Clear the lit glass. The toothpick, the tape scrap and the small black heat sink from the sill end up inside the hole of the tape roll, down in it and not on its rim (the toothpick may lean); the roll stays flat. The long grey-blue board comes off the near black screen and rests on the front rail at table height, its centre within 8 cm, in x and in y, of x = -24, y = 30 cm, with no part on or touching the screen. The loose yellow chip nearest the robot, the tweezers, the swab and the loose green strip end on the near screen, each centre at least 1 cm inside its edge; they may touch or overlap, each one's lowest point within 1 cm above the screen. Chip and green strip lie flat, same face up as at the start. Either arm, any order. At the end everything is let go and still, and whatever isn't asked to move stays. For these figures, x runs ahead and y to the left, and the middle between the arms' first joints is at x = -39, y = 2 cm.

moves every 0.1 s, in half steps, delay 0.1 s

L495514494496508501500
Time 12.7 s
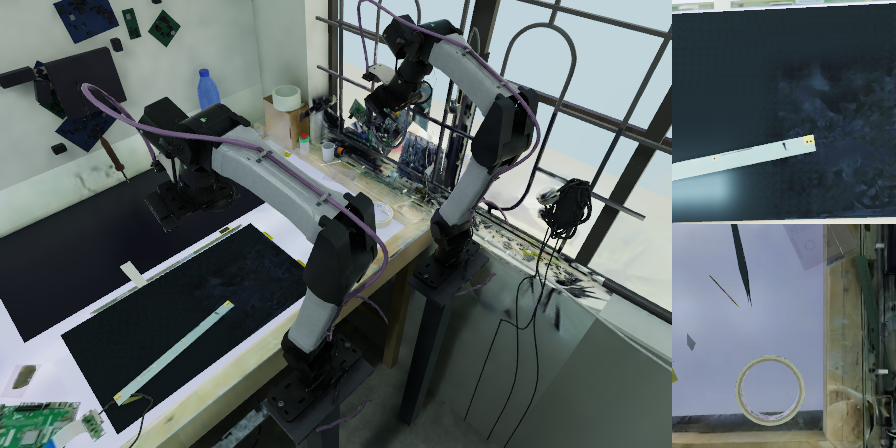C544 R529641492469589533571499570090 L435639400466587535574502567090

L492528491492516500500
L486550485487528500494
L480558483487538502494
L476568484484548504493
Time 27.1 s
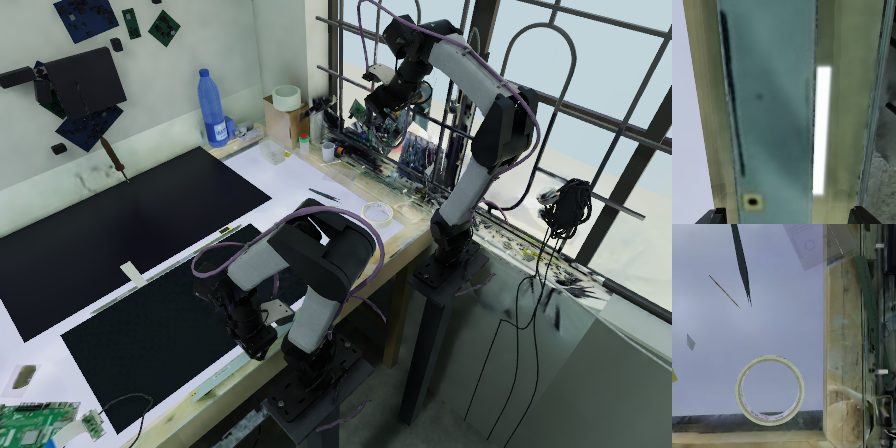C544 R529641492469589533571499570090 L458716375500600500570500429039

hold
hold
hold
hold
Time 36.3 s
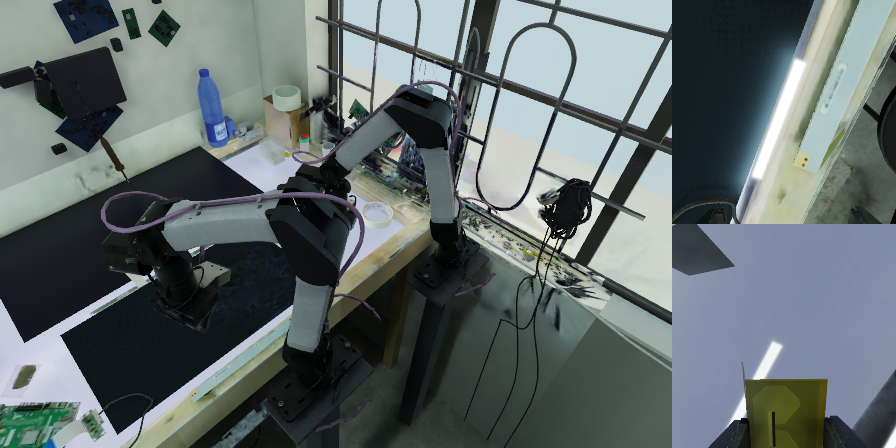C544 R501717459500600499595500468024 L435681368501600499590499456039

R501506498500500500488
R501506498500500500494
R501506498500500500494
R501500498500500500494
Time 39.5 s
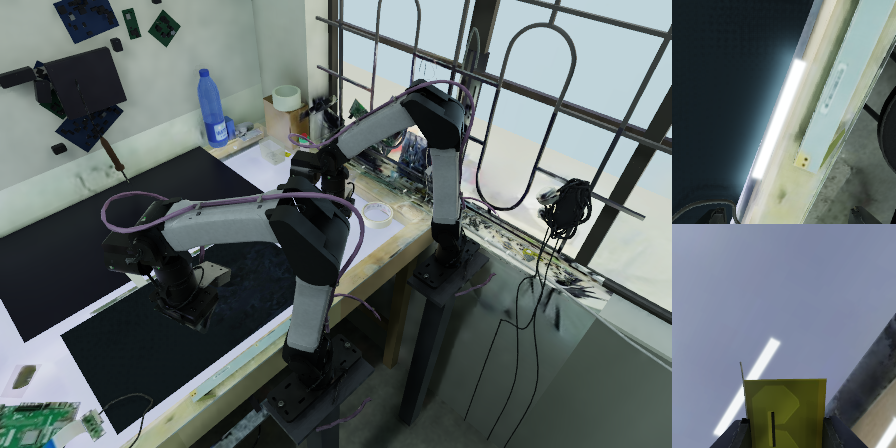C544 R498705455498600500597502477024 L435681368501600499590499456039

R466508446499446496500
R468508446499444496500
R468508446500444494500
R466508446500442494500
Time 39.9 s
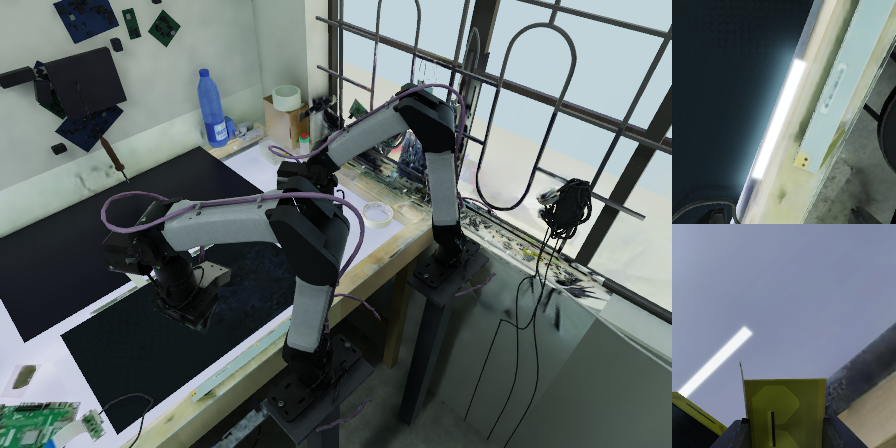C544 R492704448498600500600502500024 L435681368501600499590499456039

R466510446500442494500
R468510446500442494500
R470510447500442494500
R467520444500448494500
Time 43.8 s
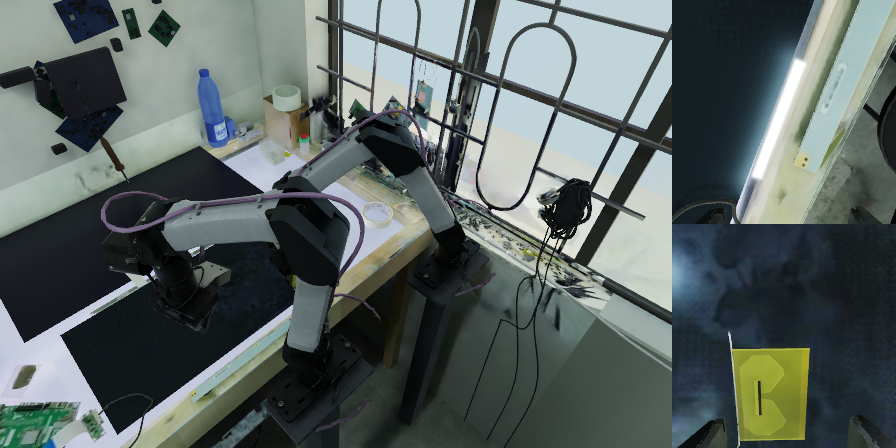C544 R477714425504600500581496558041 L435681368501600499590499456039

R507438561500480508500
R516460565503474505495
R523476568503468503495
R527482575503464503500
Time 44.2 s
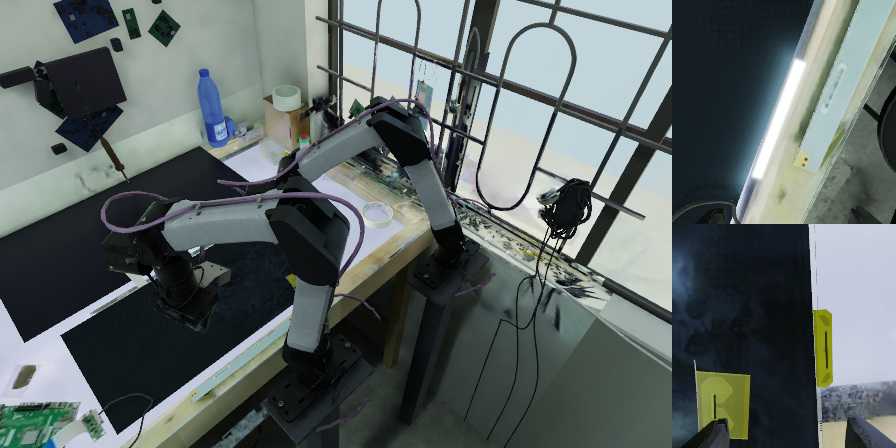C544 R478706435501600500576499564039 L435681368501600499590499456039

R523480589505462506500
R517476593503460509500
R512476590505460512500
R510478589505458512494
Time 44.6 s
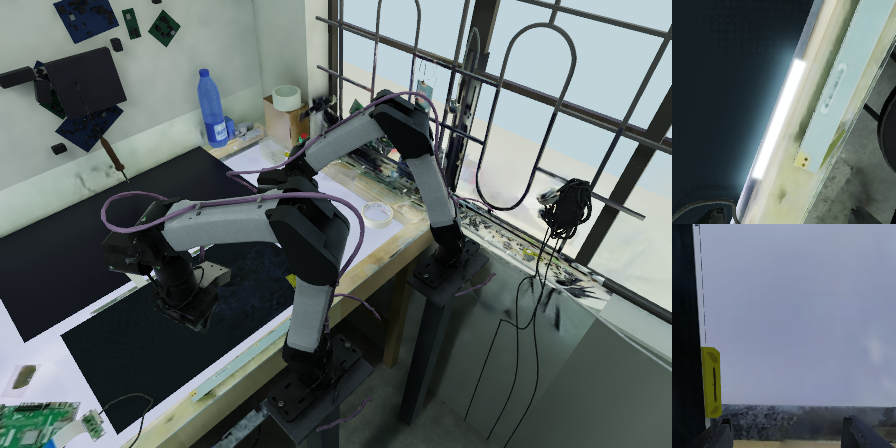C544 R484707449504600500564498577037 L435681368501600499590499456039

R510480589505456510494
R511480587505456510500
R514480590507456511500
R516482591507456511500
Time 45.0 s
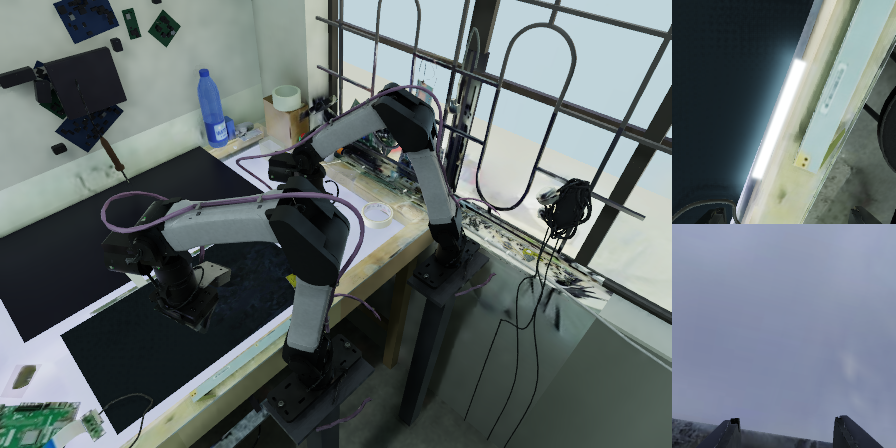C544 R488707462503600500549499587031 L435681368501600499590499456039

R515482588507458511500
R512480590507458511494
R511480587505458510494
R508482582506460508500
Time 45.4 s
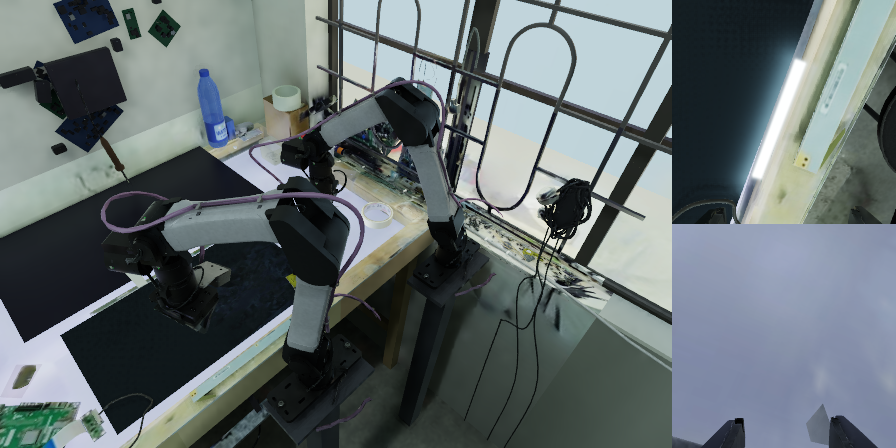C544 R493708476501600501533499594027 L435681368501600499590499456039

R499482565506468508500
R494486555506472508500
R496492547505476506500
R497494545503478505500
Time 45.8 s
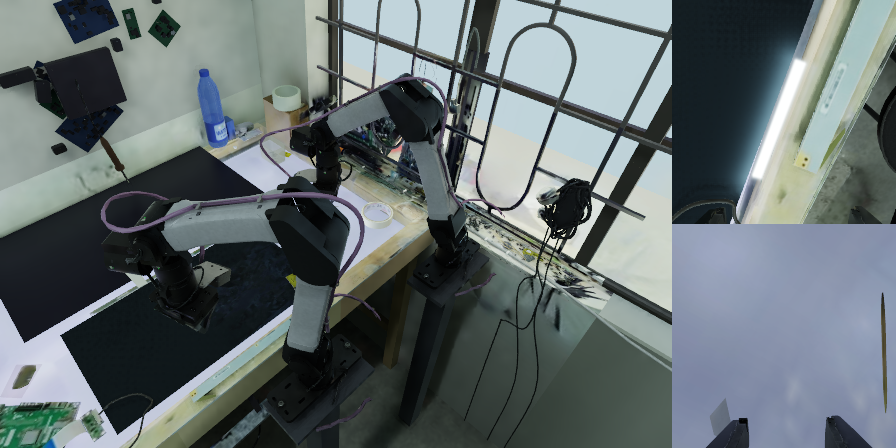C544 R495707485499600502519498598026 L435681368501600499590499456039

R497492545503482505500
R495490538503486505500
R493490531503488505500
R494490527503490505500
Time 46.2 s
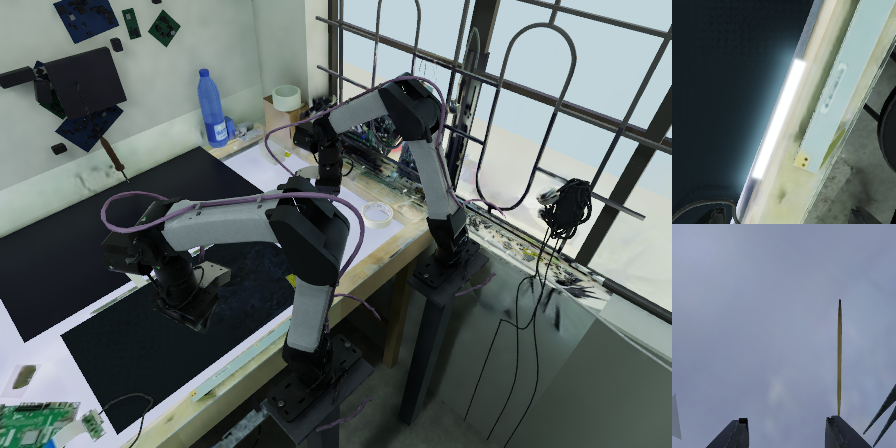C544 R496707490498600503510497599026 L435681368501600499590499456039

R496492528503492505500
R495492530503494505500
R494492527503494505500
R491490522503496505500
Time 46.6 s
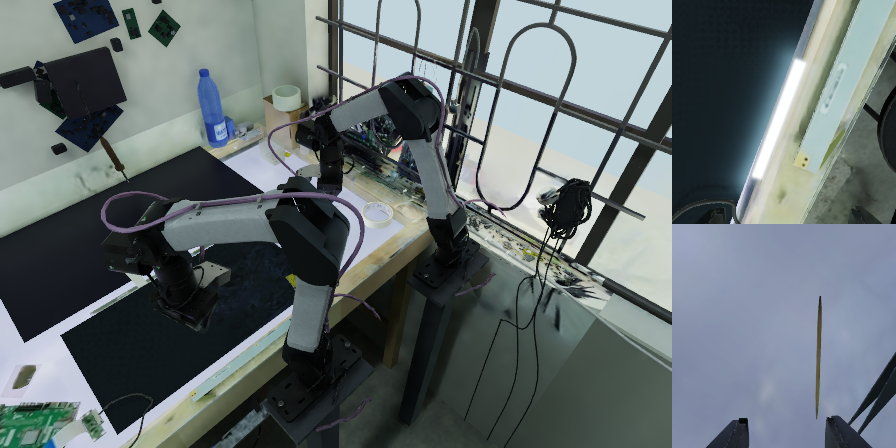C544 R497707492498600503506497600026 L435681368501600499590499456039

R489490515503498505500
R489490515502500507500
R490490514
R490490514
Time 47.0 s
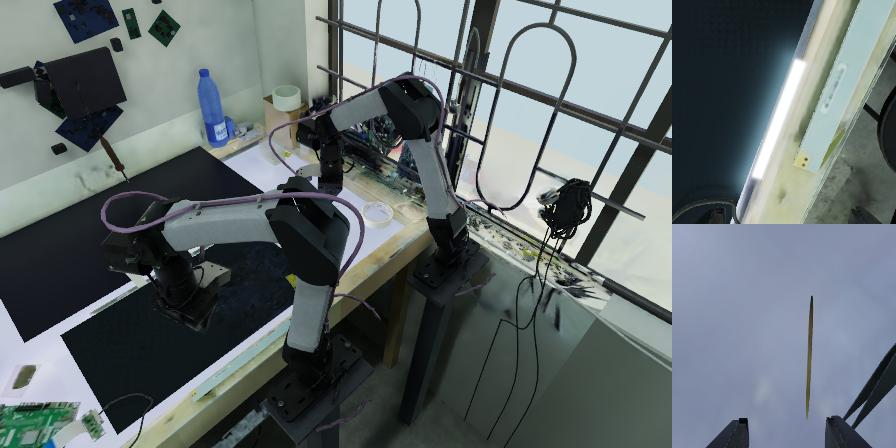C544 R497707493498600503504497600026 L435681368501600499590499456039

R490492512
R491492508
R495496503
hold
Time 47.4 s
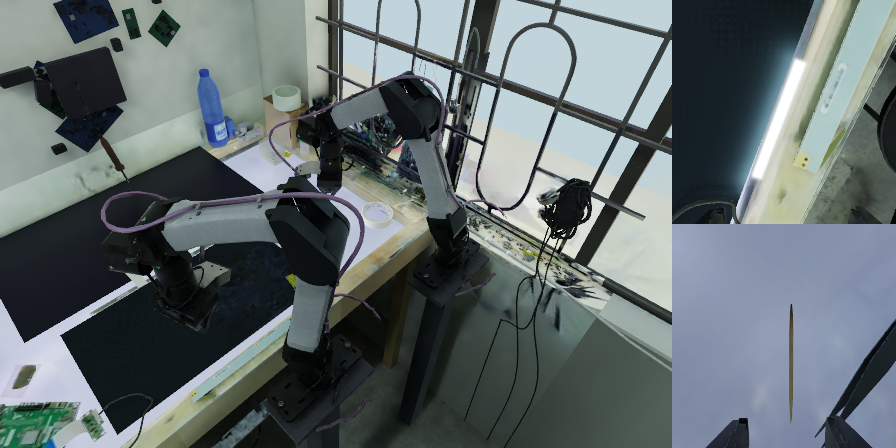C544 R496706495496600505505496600026 L435681368501600499590499456039

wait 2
R498510499496500499500
R499522502
R499534504495500494500
R502542501494500494500
R502534501495500494500
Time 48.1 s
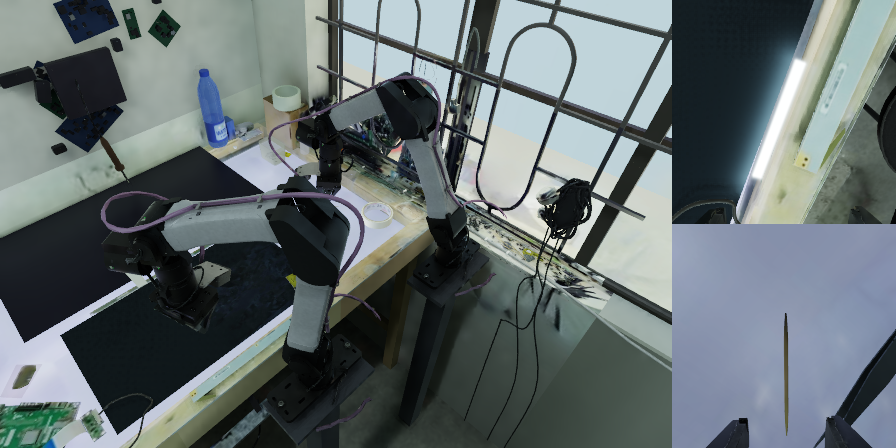C544 R496709496497600503505497600026 L435681368501600499590499456039

R502526501
R499520502
R500522500499500498500
R502524499
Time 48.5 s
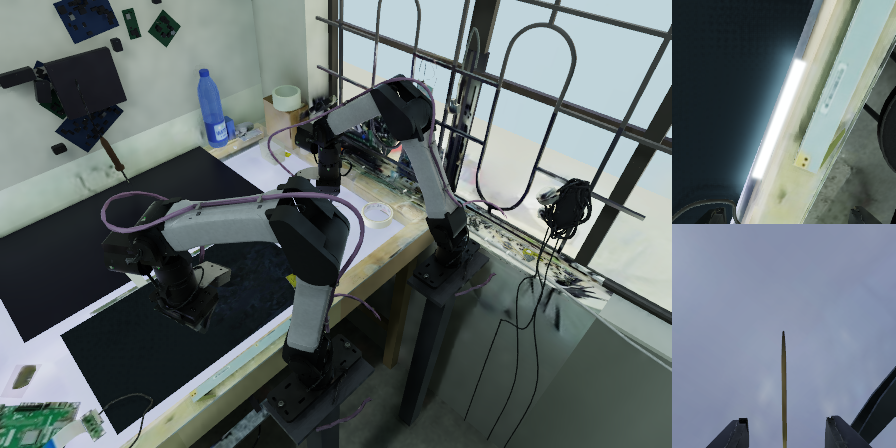C544 R496713496498600502505498600026 L435681368501600499590499456039

R505526497495498494500
R503524497
R502518499
R502514499
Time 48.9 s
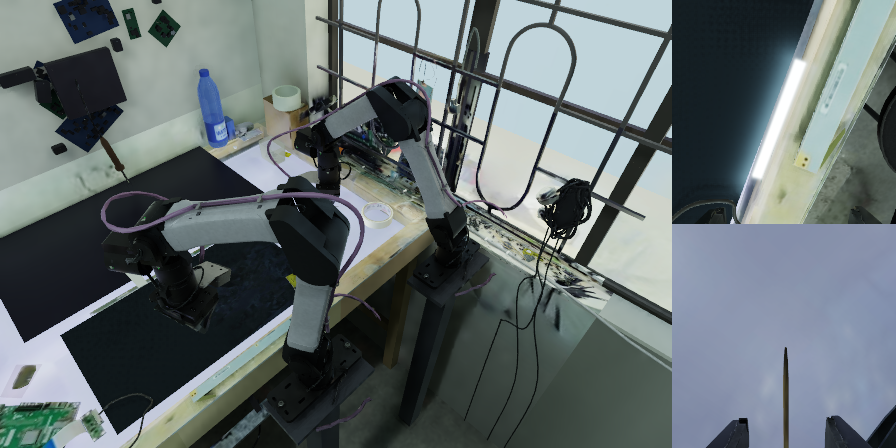C544 R496716496500600501505499600026 L435681368501600499590499456039

R502510499
R503508497
R506508495
R506508495
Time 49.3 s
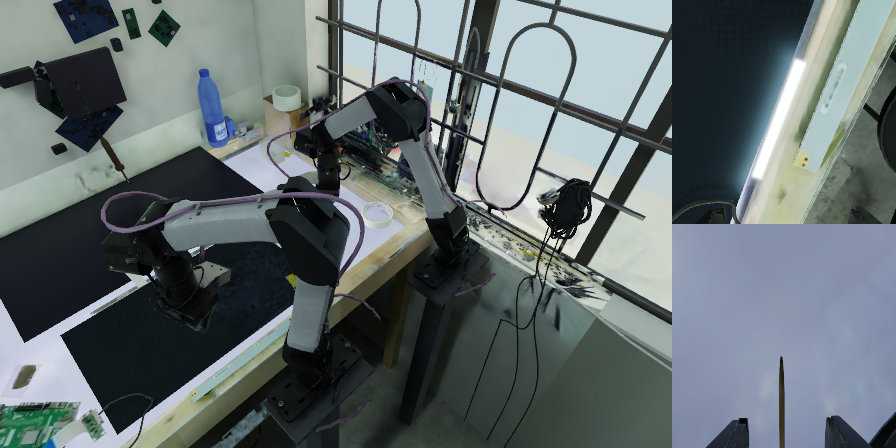C544 R496717496500600501504499600026 L435681368500600499590499456039

R506508495
R506506495
R506506495
R504506495
R506506495
R505506497
R503506497
R503506497
R503504497
R503504497
R505504497
R503504497499500498495
R503504497499502498495
R504504499501502498490
R504504499501500498490
R504504499501500498491
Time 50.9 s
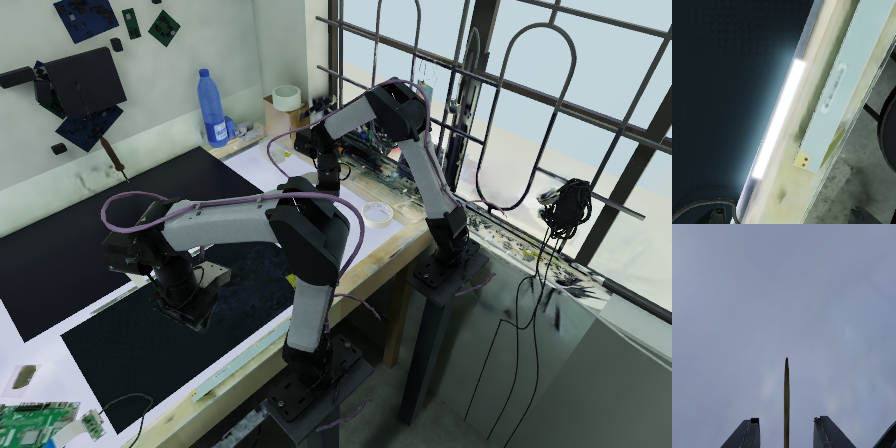C544 R496717496500600500504500600016 L435681368500600499590499456039

R504504499501500498494
R504504499501502498495
R504504499501502498495
R504504499
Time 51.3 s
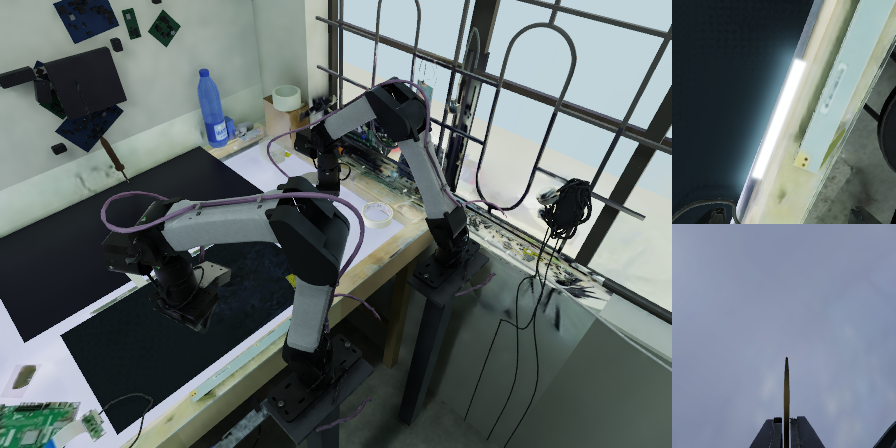C544 R496717496500600500504500600003 L435681368500600499590499456039

R502504499
R502504499
R502504499
R502498499500500500505
R502492499
R502476499
R502460499
R502444499
R502428501
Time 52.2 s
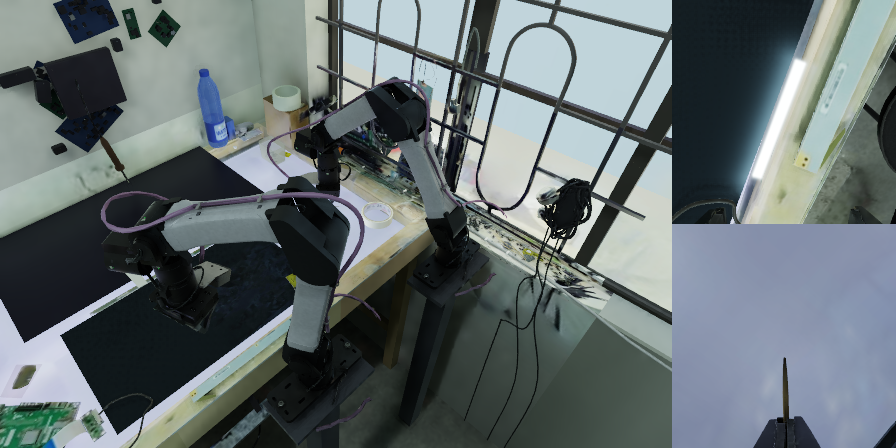C544 R496717496500600500504500600000 L435681368500600499590499456039

R496422507
R488420513506500506500
R485428514508500509500
R485434514510500509500
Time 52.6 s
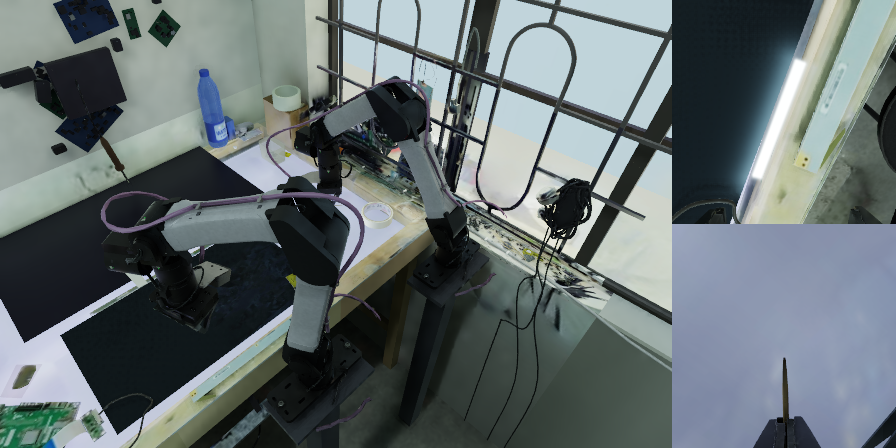C544 R498714494505600496504504600000 L435681368500600499590499456039

R485438516510500509500
R483438516511500512500
R482438518511500512500
R480440517511500512500
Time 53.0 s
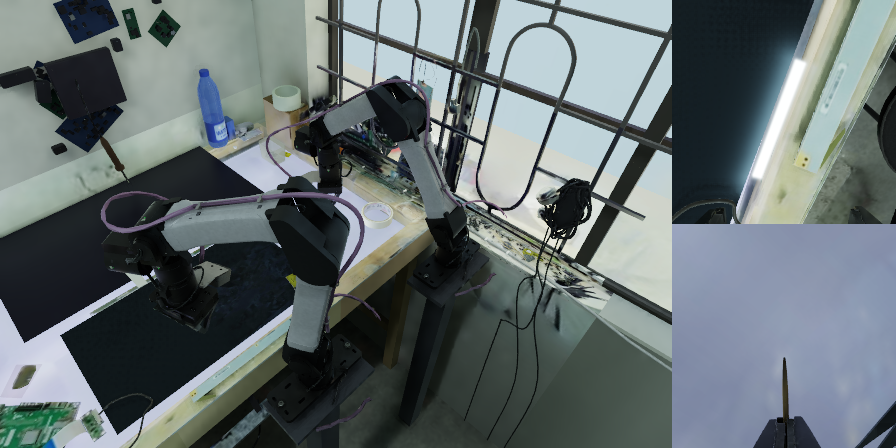C544 R499713494506600495504505600000 L435681368500600499590499456039

R482446518511500512500
R488462513508500509500
R497484503
hold
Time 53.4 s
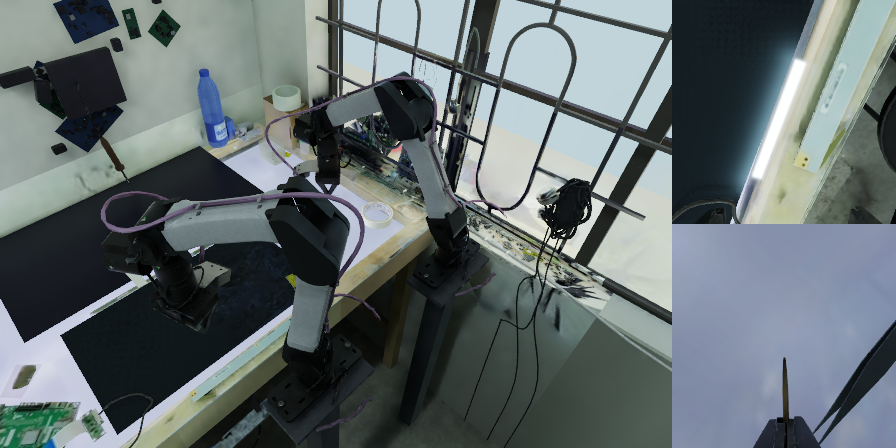C544 R496706496500600500504500600000 L435681368500600499590499456039

R501506498
R500506500
R500504500
R500504500
R500504500
R500504500
R500504500
R500504500
R500504500
R523496492500508500500
R545490484500514500500
R571486474500522500500
R579474474503528503500
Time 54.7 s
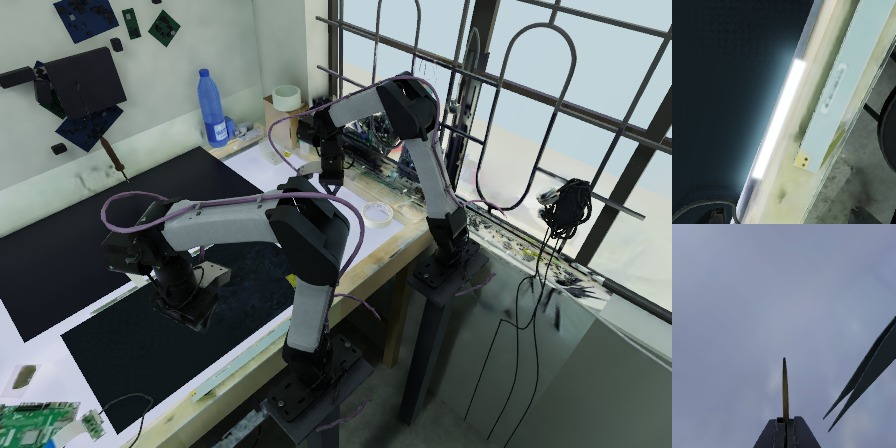C544 R501706494502600498507502600000 L435681368500600499590499456039

R567472481505528506500
R567484481505528506500
R567496479505528504500
R568504475503526503500
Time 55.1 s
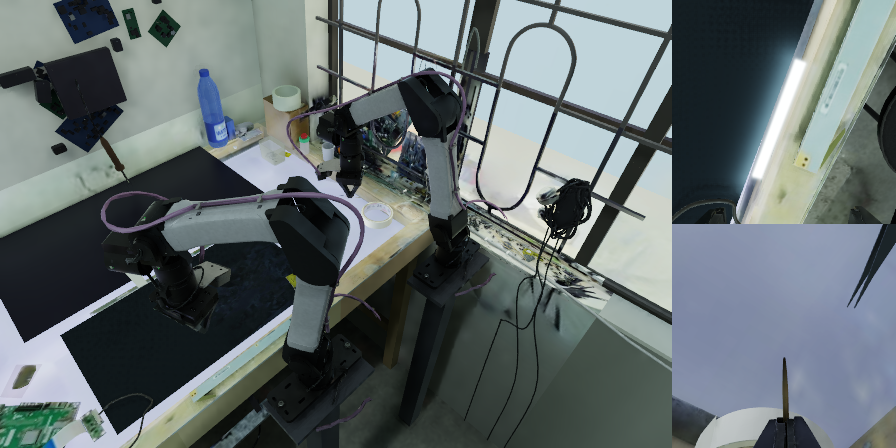C544 R513703490502600498520501598000 L435681368500600499590499456039

R546500485503520503500
R534502492505516504500
R530504492505514504500
R535508488503512503500
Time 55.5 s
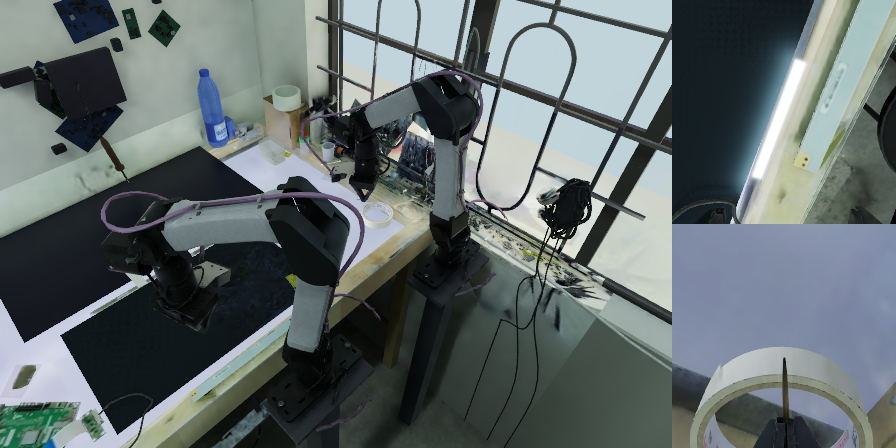C544 R522704486502600498529501596000 L435681368500600499590499456039

R530504490505510504500
R523502494505508504500
R516502496505506504500
R515504498503506503500
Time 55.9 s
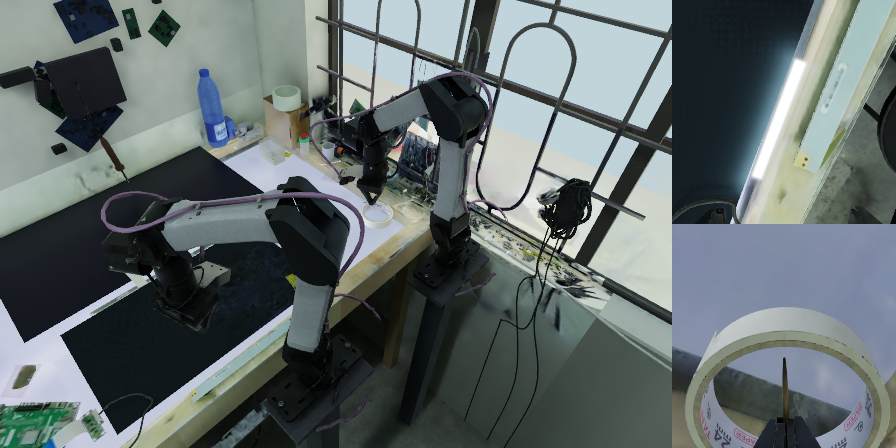C544 R527705484502600498533501594000 L435681368500600499590499456039

R516506496503504503500
R518506495
R516504495
R509502497
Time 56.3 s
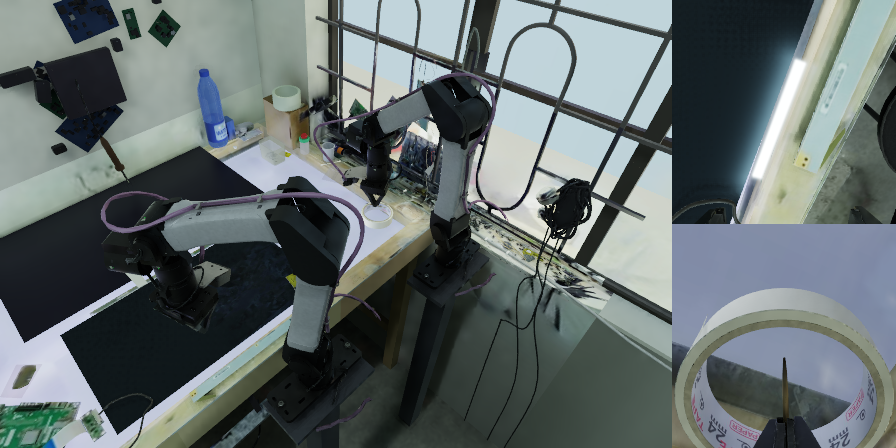C544 R529706484501600498536501593000 L435681368500600499590499456039

R504500499
hold
hold
hold
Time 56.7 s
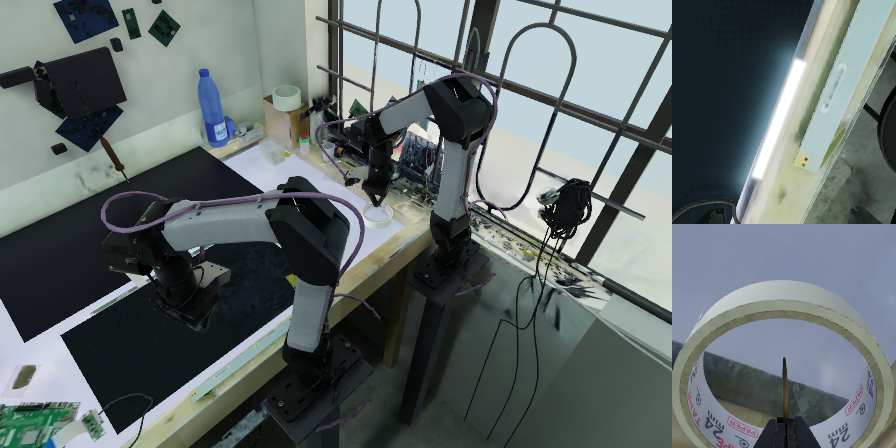C544 R530706484501600499536501593000 L435681368500600499590499456039

hold
hold
hold
hold
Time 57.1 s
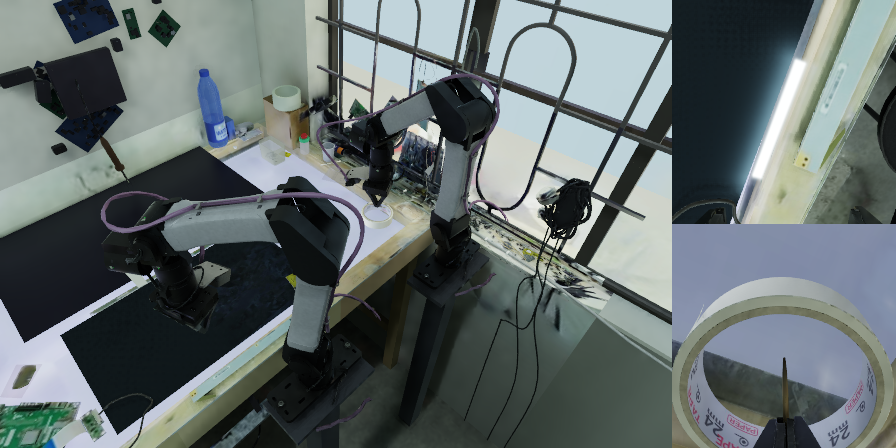C544 R530706484500600500536500593000 L435681368500600499590499456039

hold
hold
R501506496
R502512494
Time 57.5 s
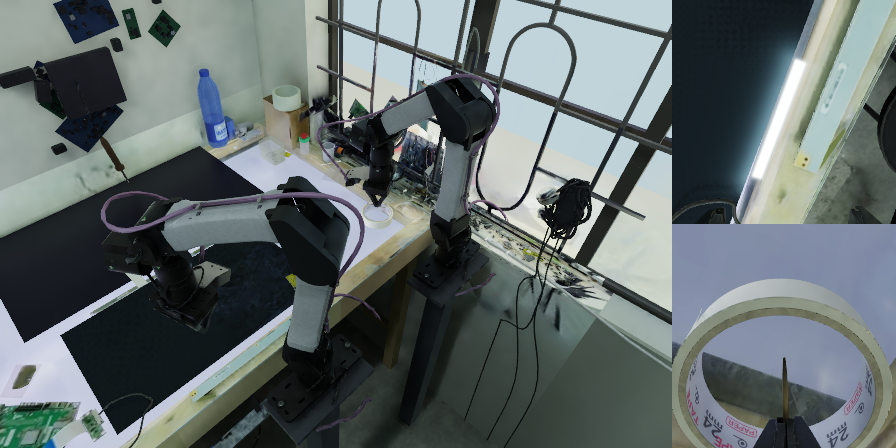C544 R530706484500600500535500593000 L435681368500600499590499456039

R502522494
R501528496
R498524499
R498526501
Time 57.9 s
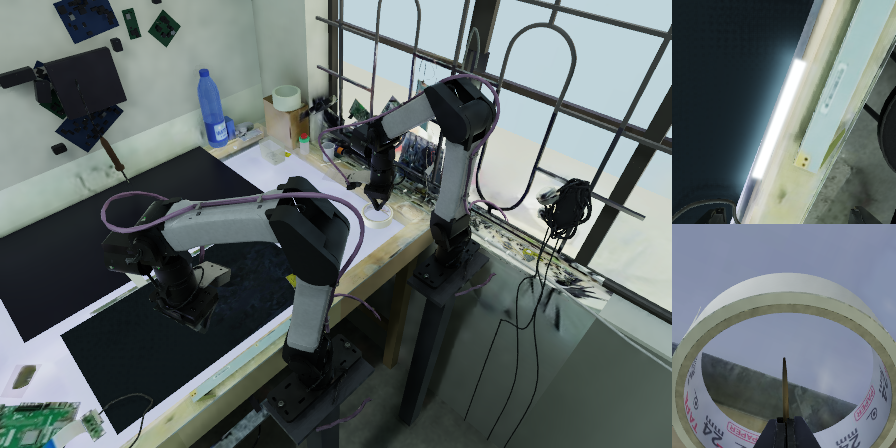C544 R531708483500600500535500593000 L435681368500600499590499456039

R495528503
R498532499
R501532498
R501524498
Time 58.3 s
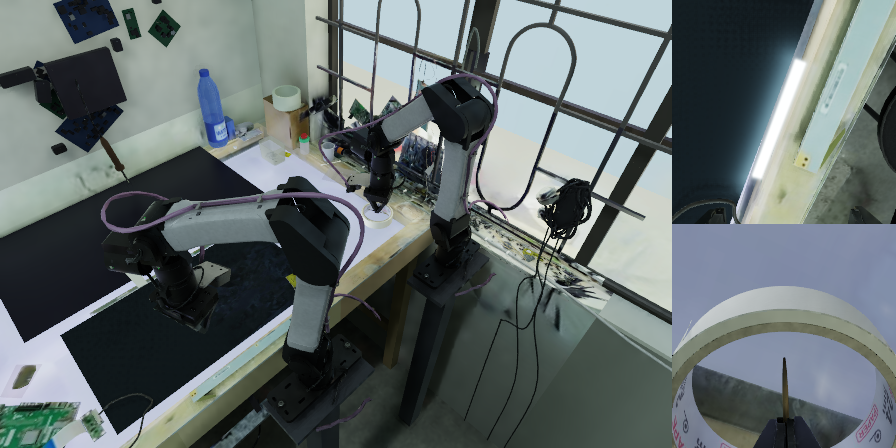C544 R531711483499600501535499593000 L435681368500600499590499456039

R499524498
R499526498
R501528496
R501524496
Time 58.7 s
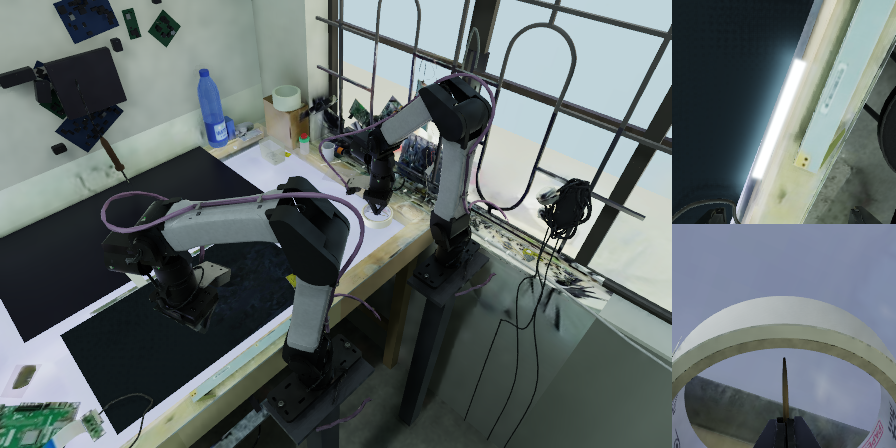C544 R530713483499600502535499593000 L435681368500600499590499456039

R501518496
R501514496497502497514
R502514494497502497513
R502514494495502496508
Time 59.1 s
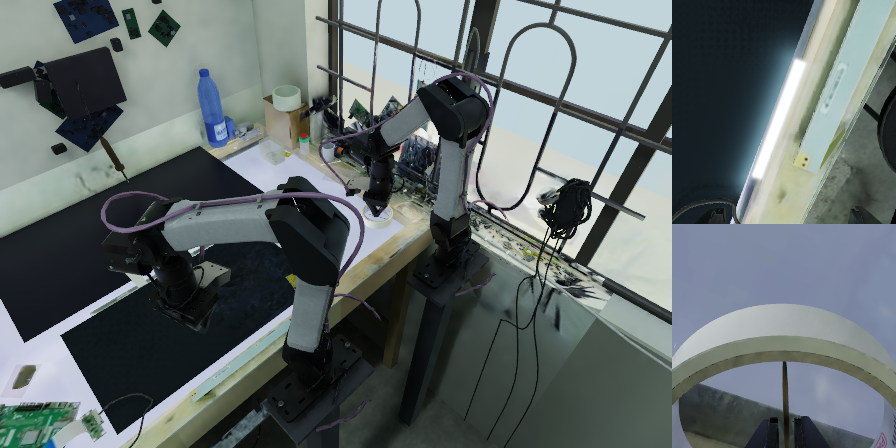C544 R530714484498600502535499593009 L435681368500600499590499456039

R502514492495502496500
R502510494
R501504498
hold
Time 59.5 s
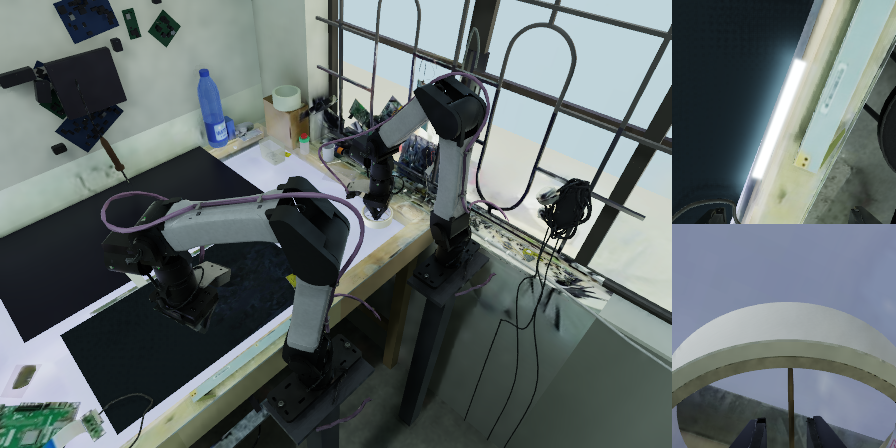C544 R531716483500600500536500593013 L435681368500600499590499456039

hold
hold
hold
hold
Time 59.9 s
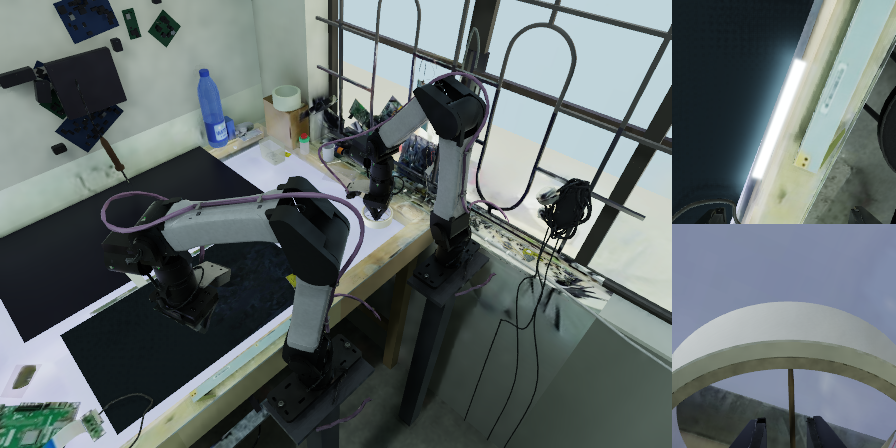C544 R531716483500600500536500593013 L435681368500600499590499456039

R500482500
R500466500
R490444499500502500500
R477426499503504503500
R452428492505514506507
R435440480503520505507
